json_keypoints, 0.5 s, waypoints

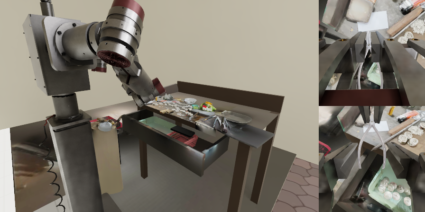R 432 73 219, 67 38 -64, 49 -87 0, 43. L 497 110 226, 35 18 -92, 46 -89 0, 7. Camera -225 -849 517, 65 70 -31, 73 -68 -1
{"right": {"points": [351.7, 28.1, 296.7, 416.1, 100.9, 219.5, 447.1, 45.7, 219.3]}, "left": {"points": [454.8, 88.2, 336.0, 503.5, 97.8, 225.9, 491.1, 122.0, 225.9]}}

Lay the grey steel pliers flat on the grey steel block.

{"right": {"points": [351.8, 28.2, 297.0, 419.7, 94.9, 219.8, 444.0, 51.5, 219.6]}, "left": {"points": [454.7, 88.6, 336.9, 508.3, 88.9, 227.0, 486.5, 131.3, 226.8]}}
